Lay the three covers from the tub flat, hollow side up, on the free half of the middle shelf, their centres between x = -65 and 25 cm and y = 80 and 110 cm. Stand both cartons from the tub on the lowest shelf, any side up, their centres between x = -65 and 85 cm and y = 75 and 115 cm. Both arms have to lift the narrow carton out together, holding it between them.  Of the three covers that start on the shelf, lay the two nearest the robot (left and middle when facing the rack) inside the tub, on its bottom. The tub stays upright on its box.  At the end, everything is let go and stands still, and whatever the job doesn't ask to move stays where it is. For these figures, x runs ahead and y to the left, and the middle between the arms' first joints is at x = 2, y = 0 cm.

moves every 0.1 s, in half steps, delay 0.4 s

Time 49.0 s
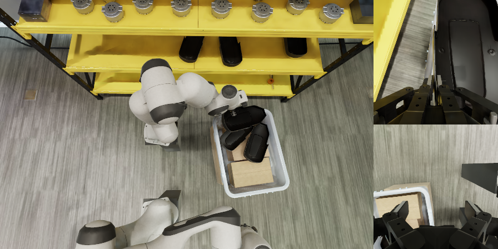C577 R553737187501600498400501498085e434652186 L568784342525597506530499405005e477646312

L426462568502472502495
L433468557502478502495
L430466557502478502495
L428468557502476502495
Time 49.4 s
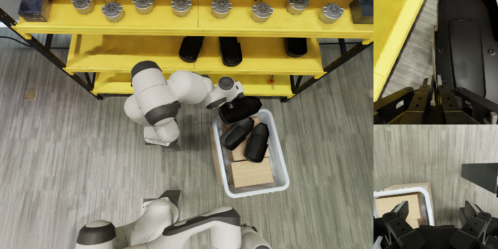C577 R553737187501600498400501498085e434652186 L561779353522597509541499409005e471645310

L421466562502472502495
L431470549502476502495
L425470548502476502495
L421470548502474502495
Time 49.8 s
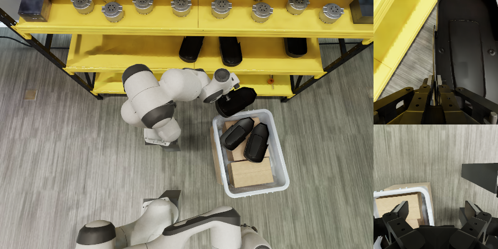C577 R553737187501600498400501498085e434652186 L554776363519597511551500414005e466645307

L414470551502472502495
L424472542502476500495
L420472539500476500495
L416474537500474500495
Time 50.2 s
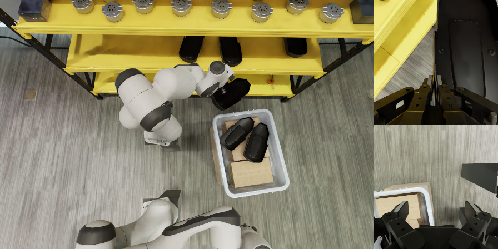C577 R553737187501600498400501498085e434652186 L546772372516598514561501421005e463645304

L410474540500472500495e471512444
L421476531502476500495
L417476529502476500495
L414478526502476500495
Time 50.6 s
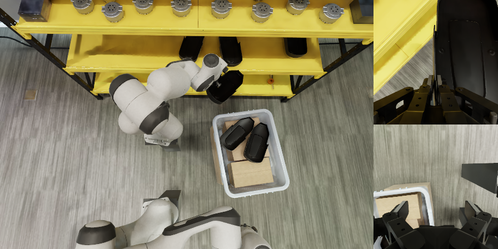C577 R553737187501600498400501498085e434652186 L537769380514598516571501429005e460646301

L407478528502474500495
L418480521502478500495
L415480516500476500495
L411480516500476500495
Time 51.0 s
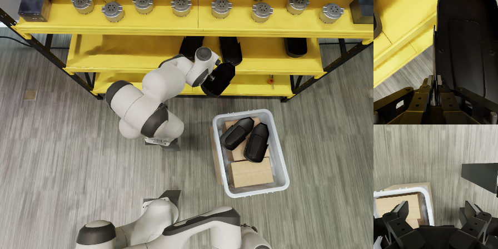C577 R553737187501600498400501498085e434652186 L526766388511598517579501439005e458646297

L403480517500474500495
L416484511502478500495
L414486508502476498495
L412488506502476498495
